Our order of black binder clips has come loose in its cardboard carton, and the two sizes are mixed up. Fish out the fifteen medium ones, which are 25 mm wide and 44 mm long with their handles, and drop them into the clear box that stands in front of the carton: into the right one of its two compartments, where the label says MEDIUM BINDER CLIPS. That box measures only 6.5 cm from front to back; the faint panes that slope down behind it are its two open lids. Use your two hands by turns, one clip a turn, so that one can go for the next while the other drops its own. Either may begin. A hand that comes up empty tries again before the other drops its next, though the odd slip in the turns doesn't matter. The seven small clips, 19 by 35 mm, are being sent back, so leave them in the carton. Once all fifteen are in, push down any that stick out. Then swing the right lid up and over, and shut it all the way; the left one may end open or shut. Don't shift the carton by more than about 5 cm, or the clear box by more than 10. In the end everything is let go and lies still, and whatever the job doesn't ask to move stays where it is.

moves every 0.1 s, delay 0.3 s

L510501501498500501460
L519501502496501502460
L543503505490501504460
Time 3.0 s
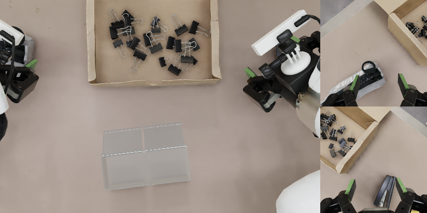C588 R551673279480585549577483561081e602563158 L441671280518587547586509449081e395564155

L557504508487501505466
L570504510485501506476
L569503511485501506486
L567503509484500506500
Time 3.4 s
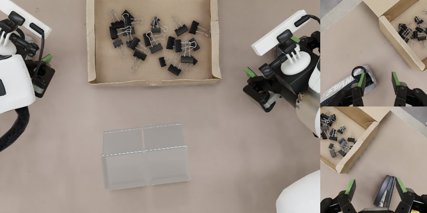C588 R551673279480585549577483561081e602563158 L453672280516591538585507447053e399565160

L569503509484500506500
L555503508487500505500
L542502508490500504500
L519499504495500502500
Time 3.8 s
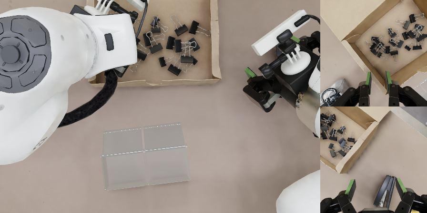C588 R551673279480585549577483561081e602563158 L482674282509598517583502445034e410568180

L507498501
hold
hold
hold
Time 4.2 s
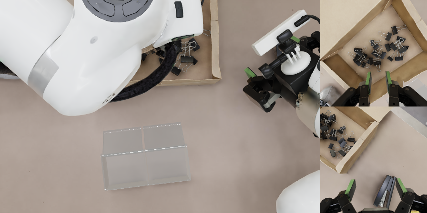C588 R551673279480585549577483561081e602563158 L497675284504600505583499445034e419575194

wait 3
L499506498500494501500
L498513496500489501500
L496527491499479501500
L494537488498470501500
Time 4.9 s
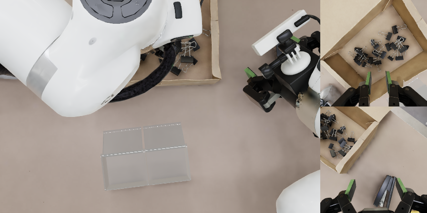C588 R551673279480585549577483561081e602563158 L496676284504600505584499446034e419575194

L494532490498476501500
L497519494499484500500
L498505499500492500500
hold
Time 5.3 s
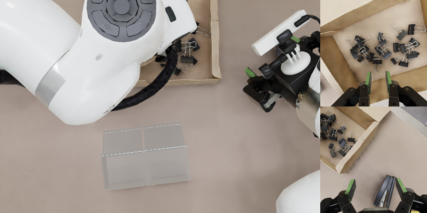C588 R551673279480585549577483561081e602563158 L494687280501600503597500476034e420576194

hold
hold
hold
hold
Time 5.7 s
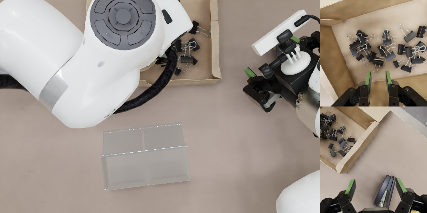C588 R551673279480585549577483561081e602563158 L494690279500600503599500486034e420576195

hold
hold
hold
L500506500500508500500
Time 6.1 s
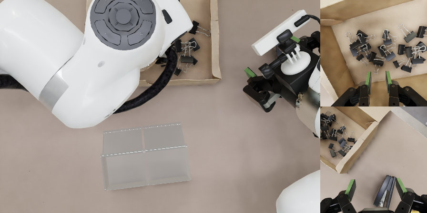C588 R551673279480585549577483561081e602563158 L494690279500600503599500486034e421576195

L499511501500515500500
L500517501500511499500
L500517501500505499500
L501515500
L501513501
L500511501
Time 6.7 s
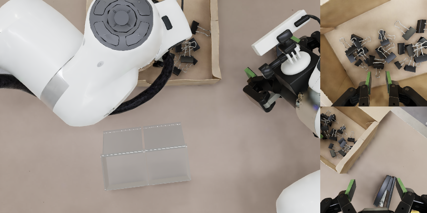C588 R551673279480585549577483561081e602563158 L493695279501600503596500472034e421577196

L500508501
L500504500
L500502500
hold
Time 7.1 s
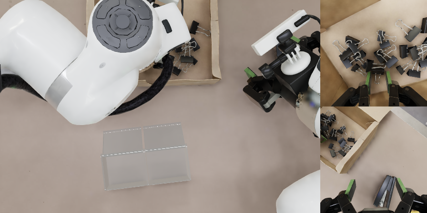C588 R551673279480585549577483561081e602563158 L494699279501600503596500471034e422579198

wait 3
L500501500500500500465
L500500500500500500465
L500499500500500500468
L500498500500500500475
